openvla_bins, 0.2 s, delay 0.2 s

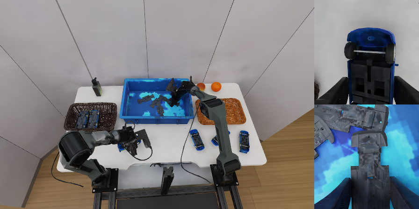R 100 -25 1215, -35 38 86, 43 -75 51, 44. L -151 214 980, -11 35 93, 40 87 -28, 50. Camera 1018, 0 -55 -84

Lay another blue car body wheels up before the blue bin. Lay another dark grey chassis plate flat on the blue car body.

128 128 128 128 128 128 92 168 132 132 124 122 130 102
